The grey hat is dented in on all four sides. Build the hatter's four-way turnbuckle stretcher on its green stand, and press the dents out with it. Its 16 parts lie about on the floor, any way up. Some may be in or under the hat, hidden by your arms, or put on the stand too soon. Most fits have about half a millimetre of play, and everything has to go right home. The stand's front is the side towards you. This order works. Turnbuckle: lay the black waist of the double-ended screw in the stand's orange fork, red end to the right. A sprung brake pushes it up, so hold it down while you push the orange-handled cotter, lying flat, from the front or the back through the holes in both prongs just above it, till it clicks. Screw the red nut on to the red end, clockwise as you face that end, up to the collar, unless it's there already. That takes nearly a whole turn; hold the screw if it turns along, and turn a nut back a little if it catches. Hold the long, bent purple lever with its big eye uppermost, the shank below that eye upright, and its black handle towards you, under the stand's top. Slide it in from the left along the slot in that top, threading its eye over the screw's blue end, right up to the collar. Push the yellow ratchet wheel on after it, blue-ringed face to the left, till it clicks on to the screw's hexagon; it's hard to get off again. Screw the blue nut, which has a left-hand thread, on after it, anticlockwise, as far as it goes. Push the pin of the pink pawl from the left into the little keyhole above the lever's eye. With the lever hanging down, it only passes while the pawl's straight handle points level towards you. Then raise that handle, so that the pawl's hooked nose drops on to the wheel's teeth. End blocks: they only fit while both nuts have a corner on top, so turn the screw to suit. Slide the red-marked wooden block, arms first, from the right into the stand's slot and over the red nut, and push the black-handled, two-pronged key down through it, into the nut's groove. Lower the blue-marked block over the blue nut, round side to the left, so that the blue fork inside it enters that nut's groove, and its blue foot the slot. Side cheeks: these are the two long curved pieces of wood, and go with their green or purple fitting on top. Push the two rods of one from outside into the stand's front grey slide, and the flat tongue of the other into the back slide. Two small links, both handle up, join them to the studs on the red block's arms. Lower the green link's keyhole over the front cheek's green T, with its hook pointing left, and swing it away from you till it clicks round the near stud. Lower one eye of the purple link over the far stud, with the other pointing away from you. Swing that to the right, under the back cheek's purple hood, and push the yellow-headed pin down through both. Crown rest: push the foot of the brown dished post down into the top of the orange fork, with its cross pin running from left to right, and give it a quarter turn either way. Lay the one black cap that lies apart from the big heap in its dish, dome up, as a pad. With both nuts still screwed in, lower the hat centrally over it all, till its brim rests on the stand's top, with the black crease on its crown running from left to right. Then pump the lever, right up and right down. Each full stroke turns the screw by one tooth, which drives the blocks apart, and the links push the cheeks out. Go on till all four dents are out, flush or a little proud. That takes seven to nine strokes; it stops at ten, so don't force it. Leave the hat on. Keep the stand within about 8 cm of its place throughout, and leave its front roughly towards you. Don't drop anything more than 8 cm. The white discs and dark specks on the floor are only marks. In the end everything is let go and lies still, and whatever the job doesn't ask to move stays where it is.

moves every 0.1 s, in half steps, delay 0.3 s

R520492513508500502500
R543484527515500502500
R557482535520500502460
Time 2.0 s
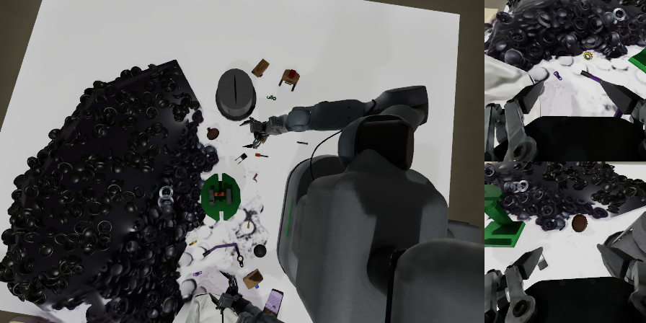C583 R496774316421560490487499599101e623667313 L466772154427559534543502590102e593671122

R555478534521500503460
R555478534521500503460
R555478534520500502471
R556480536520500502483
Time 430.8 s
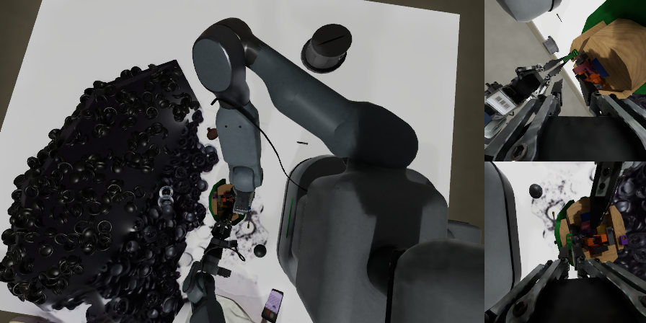C583 R498748242493596472402498518007e491607322 L486740237531534589442581489030e491648114

R496498500500524500493e502512503
R496500500498524501493
R496500500498526501493
R494498502500524500493
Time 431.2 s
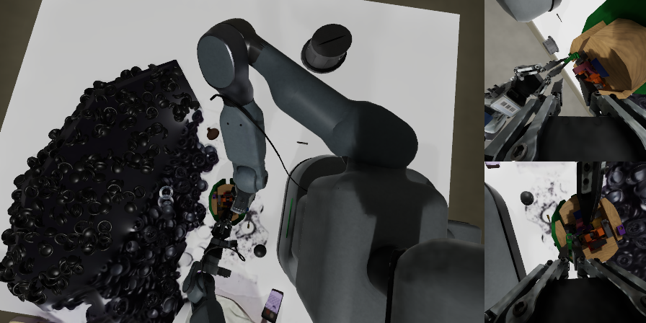C583 R497748242488596473407498536007e493611325 L486740237531534589442581489030e491648114

R494498502500524500493
R494498502500526500493
R494498502498526501493
R496498500498524501493
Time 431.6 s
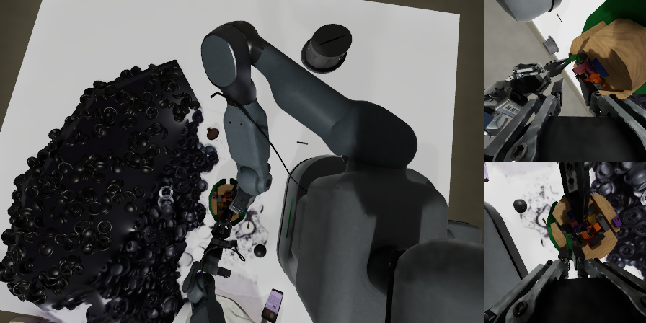C583 R496748243484596476414498551007e495615327 L486740237531534589442581489030e491648114

R496498500500524500493
R497498499500514500493
Re507512507
R496498500e507508507
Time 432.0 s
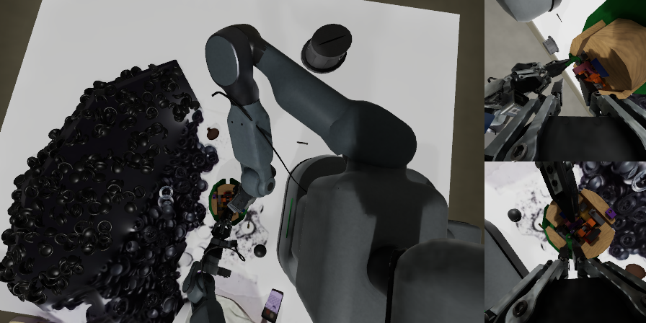C583 R496748243480596479425498566007e496619329 L486740237531534589442581489030e491648114

R496498500
R496498500
R496498500
R496498500
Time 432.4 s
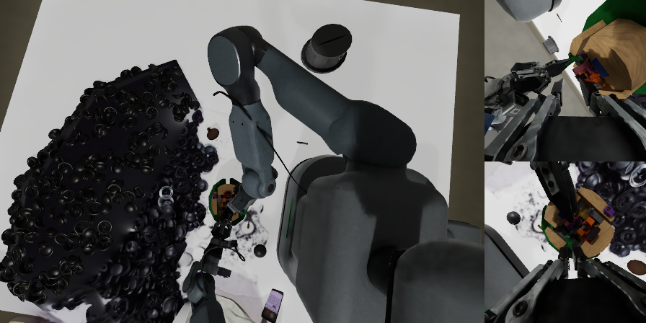C583 R496748243479596480427499568007e497621330 L486740237531534589442581489030e491648114

R497498499
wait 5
R497500499501502502514
R497500499501502502508
R498500497498500501505
R501500494
R504500495
R504500495
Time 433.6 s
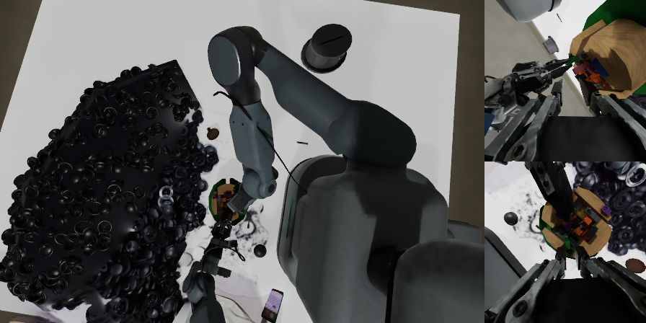C583 R495748244478596481428497569015e497621330 L486740237531534589442581489030e491648114

R504500495
R504500495
R504500495
R502500496
R502500496
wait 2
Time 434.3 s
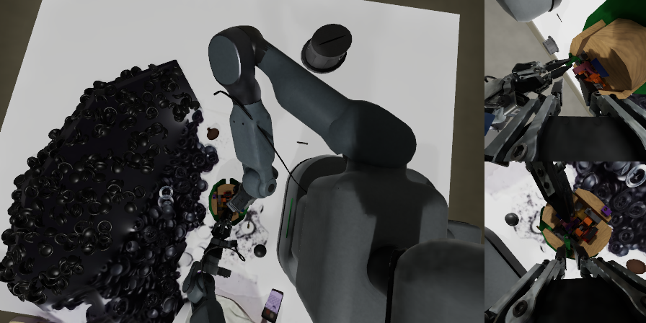C583 R495748244478595480428498569015e497621330 L486740237531534589442581489030e491648114

L488500477493502504500
L477500453488504510500
L469498439484504515500
L474498441484504515500
L475496442485506514500
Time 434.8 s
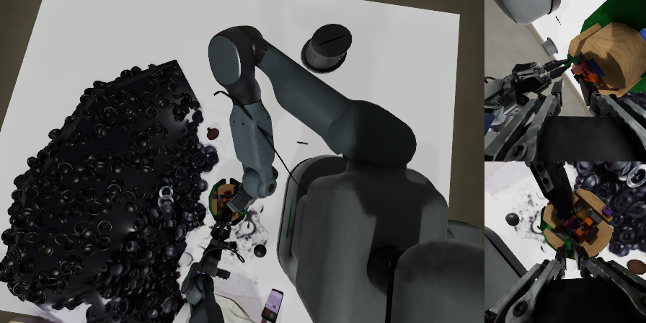C583 R495748244478595480428498569015e497621330 L485741234531538587441579487030e491647113

L476500440485506514500
L474504441485504514500
L476508440484504512500
L475516442484504512500
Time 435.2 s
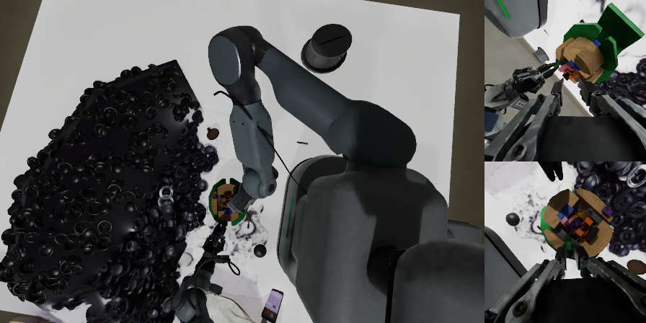C583 R495748243478595480428498569015e497621330 L479741221529551581432570480030e494639107

L474520443485504514500e516490485
L475524442484504512500e518494487
L471524443484504512500
L471526443485504514500
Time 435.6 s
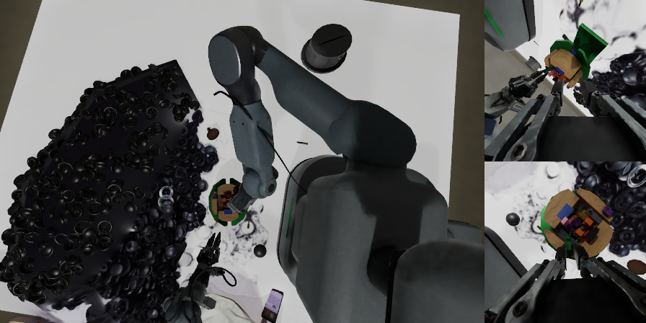C583 R495748243478595480428498569015e497621330 L473744209526563573424561475030e496634103

L470526441485504514500
L473528439484504512500
L471526440485502514500
L473526439484502515500
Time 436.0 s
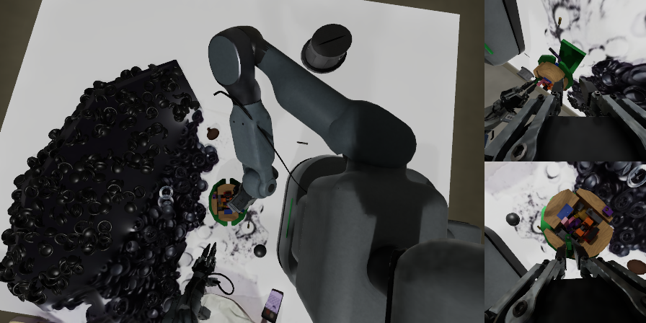C583 R495748243478595480428498569015e497621330 L468749198522573565418550472030e498632101

L475526438484504512500
L475524442484504512500
L471526440484504512500
L474528441484504512500
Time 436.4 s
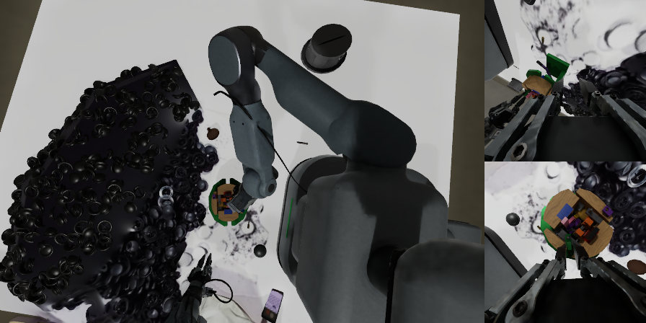C583 R495748243478595480428498569015e497621330 L462755186516581556413538470030e500630100

L473532442485504514500e508506495
L476536444486504511500e508510497
L477538446488502510500
L475540449487502513500
